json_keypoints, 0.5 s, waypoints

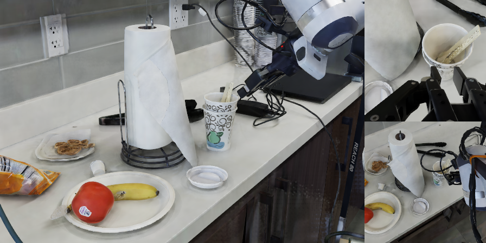R 357 -385 170, 73 -10 -68, -24 -96 -13, 28. Camera 113 639 499, 35 -87 -36, -93 -37 0
{"arm": {"points": [269.5, -373.4, 250.9, 362.9, -362.0, 172.5, 351.1, -408.2, 166.5]}}

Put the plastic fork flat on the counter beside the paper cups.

{"arm": {"points": [270.7, -401.0, 248.6, 379.1, -417.5, 194.3, 353.3, -453.0, 174.7]}}
